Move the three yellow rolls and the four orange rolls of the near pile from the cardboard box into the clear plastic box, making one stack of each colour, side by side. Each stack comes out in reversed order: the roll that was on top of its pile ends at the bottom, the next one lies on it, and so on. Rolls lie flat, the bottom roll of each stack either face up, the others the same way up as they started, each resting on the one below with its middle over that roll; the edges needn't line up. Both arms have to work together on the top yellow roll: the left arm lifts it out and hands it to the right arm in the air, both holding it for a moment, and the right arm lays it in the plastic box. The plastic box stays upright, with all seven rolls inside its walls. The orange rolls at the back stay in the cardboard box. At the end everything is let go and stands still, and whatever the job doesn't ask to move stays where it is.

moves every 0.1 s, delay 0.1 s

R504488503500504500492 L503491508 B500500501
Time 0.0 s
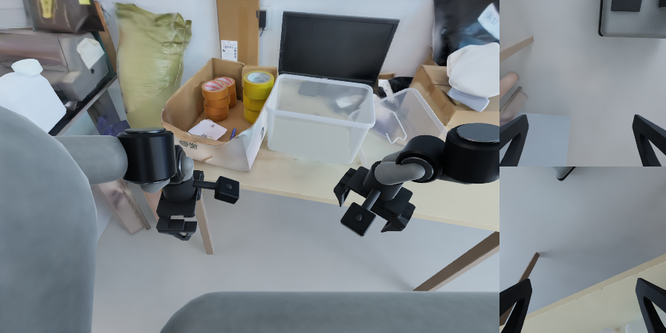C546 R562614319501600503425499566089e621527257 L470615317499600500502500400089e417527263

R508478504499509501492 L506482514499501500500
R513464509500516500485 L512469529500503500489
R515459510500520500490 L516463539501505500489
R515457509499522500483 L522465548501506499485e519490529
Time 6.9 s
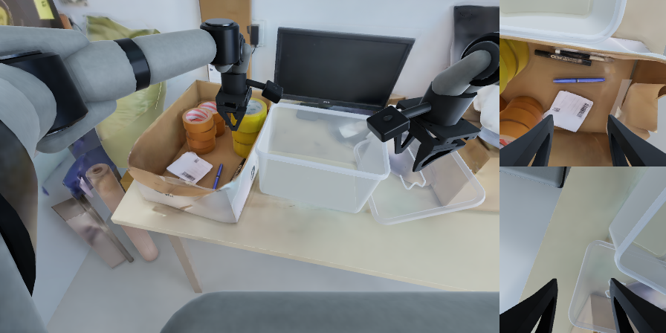C546 R574577330501600500474500597045e615505252 L493593380500600500482500402046e448528303

B519496500
B519496500
B519496500
B519496500
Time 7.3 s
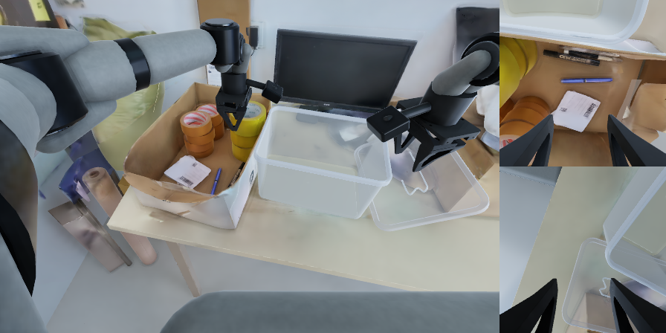C546 R571580329501600500474500597045e612509251 L490596379500600500482500402046e445531302

B519496500
B519496500
B519496500
B519496500
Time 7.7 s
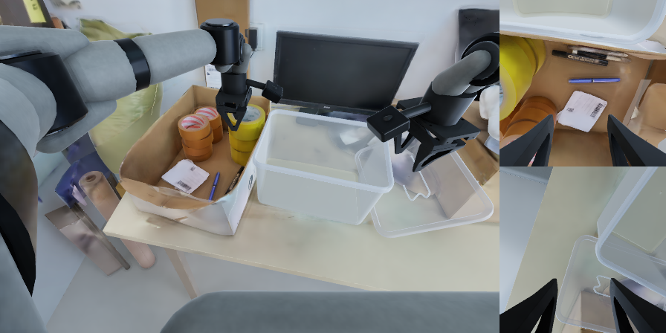C546 R571579335501600500474500596045e613507257 L490595384500600500483500401046e446530307

B519496500
B519496500
B519496500
B519496500
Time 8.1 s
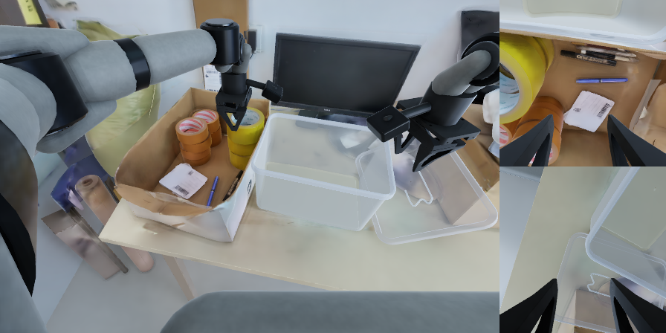C545 R574581332501600500475500597045e615510254 L493597382500600500482500402046e448532305

B519496500
B518496500
B518496500
B518496500
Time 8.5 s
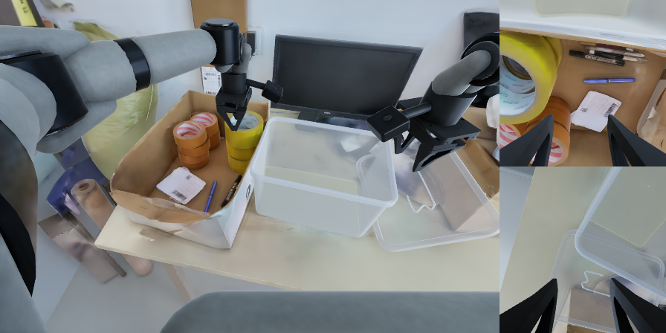C547 R572578328501600500473500596045e614506250 L491593377500600500483500401046e446529299

B519496500
B519496500
B519496500
B519496500
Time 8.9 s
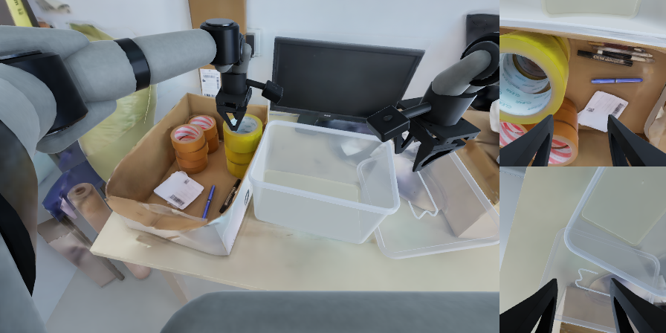C545 R573577332501600500476500597045e613505253 L493592383500600500481500402046e447528306

B519497500
B519497500
B519496500
B519496500
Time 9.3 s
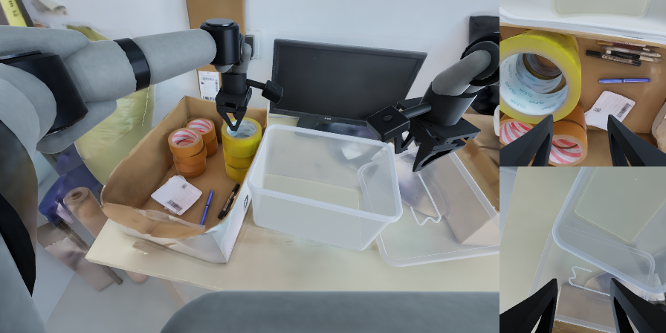C546 R572579332501600500474500597045e613507254 L491594381500600500483500401046e446529304

B519496500
B519496500
B519496500
B519496500
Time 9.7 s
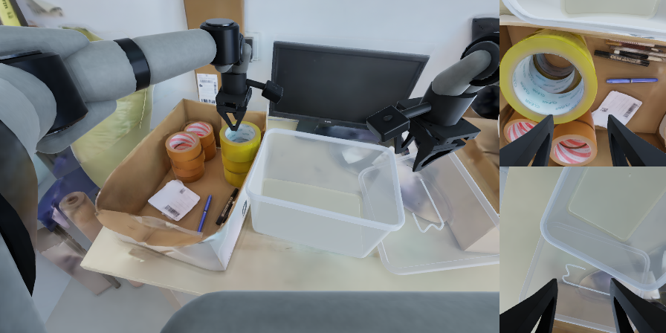C546 R571581331501600500474500597045e613509253 L491596380500600500483500402046e446532303

B519496500
B519496500
B519496500
B519496500
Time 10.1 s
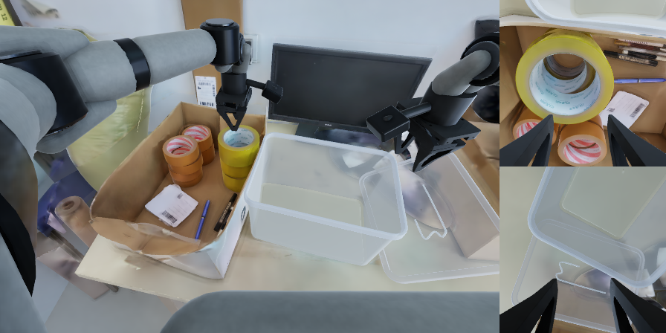C546 R576577332501600500474500597045e617505253 L495592382500600500482500402046e450528304

B519496501
B519496500
B519496500
B519496500
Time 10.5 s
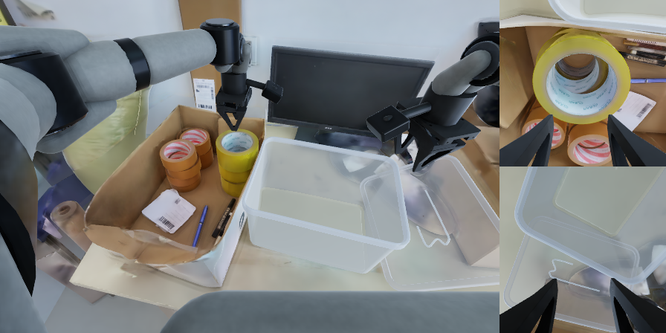C546 R577579334501600500475500597045e618507255 L497594384500600500482500402046e451530307

B519496500
B519496500
B519496500
B519496500
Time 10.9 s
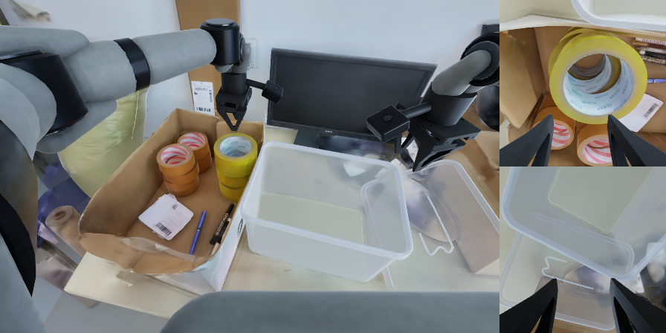C546 R569581331501600500474500596045e611509253 L488596380500600500483500401046e444531303

B518496500
B514497500
B509498500
hold
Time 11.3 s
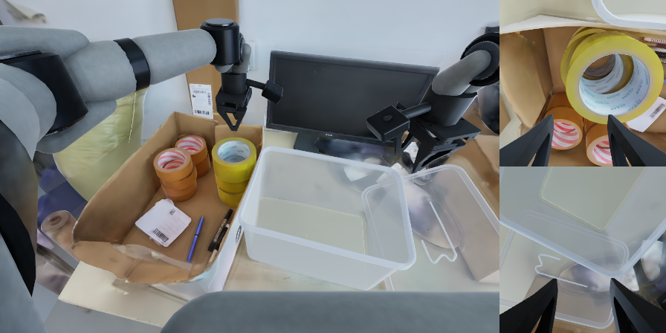C545 R573579331501600500474500597045e614508253 L492595380500600500483500401046e447530303

hold
hold
hold
L501514502
L502529504
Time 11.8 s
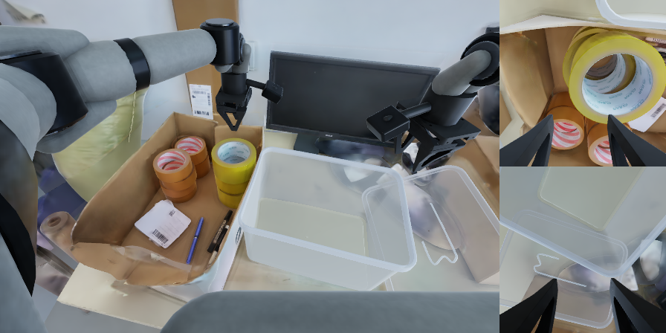C546 R569578327501600500474500597045e611506249 L489594377500600500483500401046e444529299

L503543503
L503550501
L502541500
L501532499
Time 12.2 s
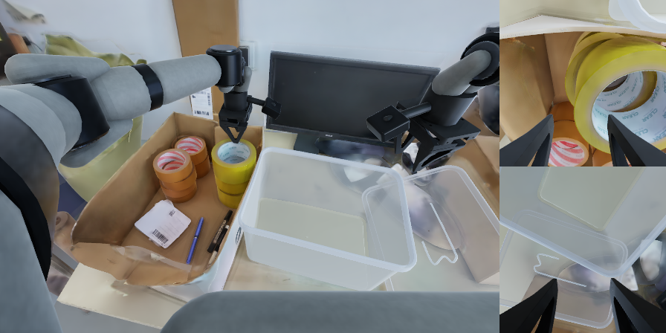C546 R569578327501600500474500597045e611506249 L489607379500600500483500401046e446536301

L501517500501501500485
L501507500501500500485
L501503500501500500492e502496500
L500503500e502496500
